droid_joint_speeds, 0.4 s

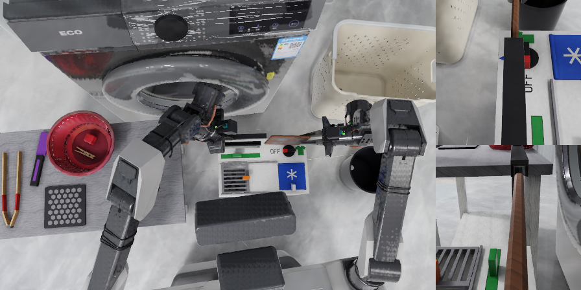R joints -12 131 -69 21 71 -106, 350 -258 395, 10 90 -42, 99 -10 0, 6. L joints -40 134 -123 44 -13 60, 380 -32 471, -4 -51 -86, -99 11 -2, 9. Camera 196 25 1400, 17 -2 -99, -14 -99 0

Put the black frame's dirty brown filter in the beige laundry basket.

[-0.33, -0.19, -0.21, 0.28, 0.00, 0.36, 1.00, 0.09, 0.23, 0.35, -0.56, -0.05, 0.07, 1.00]
